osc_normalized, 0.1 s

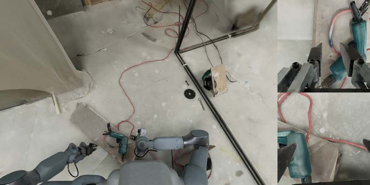R 318 12 213, 29 7 -95, -24 -96 -15, 101. L 262 355 183, 25 -29 -92, 80 -47 37, 27. Camera 78 17 1524, 45 -1 -90, -3 -100 0

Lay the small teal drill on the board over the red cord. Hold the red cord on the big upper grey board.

[-0.013, 0.008, -0.005, 0.004, 0.005, 0.003, -1.00, -0.001, -0.004, -0.004, 0.000, 0.000, 0.000, 0.45]
